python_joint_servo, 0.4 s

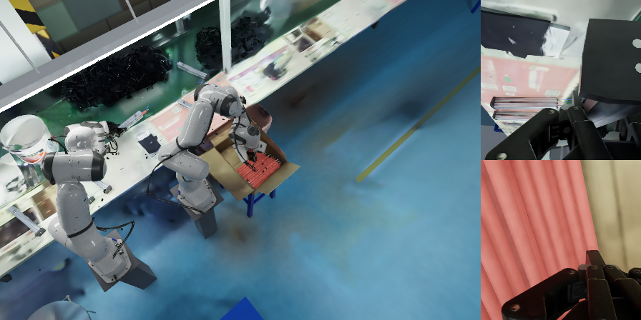R joints -67 51 -11 -127 74 170 -45, 3 -708 -163, 2 0 -100, 97 -24 2, 0. L joints 110 -27 -143 -120 -97 138 118, 505 -170 136, 14 -70 -70, 98 19 0, 32. Camera -677 -28 1675, 34 -30 -89, -64 -76 1
right.servo_j([-1.174, 0.884, -0.192, -2.217, 1.286, 2.974, -0.792])
right.gripper.move(0.000)
left.servo_j([1.915, -0.469, -2.496, -2.092, -1.694, 2.417, 2.067])
left.gripper.move(0.032)

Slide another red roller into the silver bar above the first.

right.servo_j([-1.172, 0.931, -0.183, -2.181, 1.293, 2.991, -0.789])
left.gripper.move(0.000)
